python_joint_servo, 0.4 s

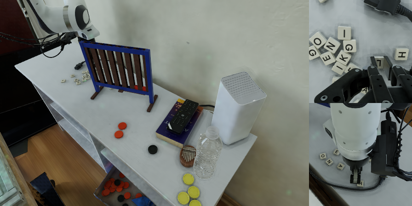R joints 11 58 16 -97 -32 151 92, 565 295 16, 0 0 -100, 70 72 0, 18. Camera 181 -580 563, 49 54 -69, 71 -71 -5
arm.servo_j([0.193, 1.016, 0.272, -1.688, -0.555, 2.641, 1.607])
arm.gripper.move(0.018)

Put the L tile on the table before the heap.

arm.servo_j([0.141, 0.816, 0.298, -1.981, -0.627, 2.719, 1.511])
arm.gripper.move(0.000)
